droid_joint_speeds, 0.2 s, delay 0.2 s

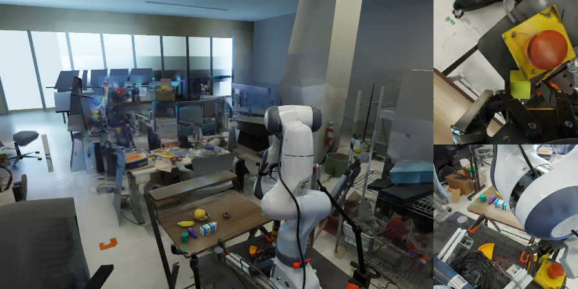R joints -21 11 -5 -163 8 175 -90, 310 -172 54, 1 0 -100, -82 57 -1, 53. Camera -659 631 920, 86 -40 -31, -42 -91 0

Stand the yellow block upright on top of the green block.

[-0.09, 0.04, 0.08, 0.02, 0.02, 0.01, -0.05, 0.85]
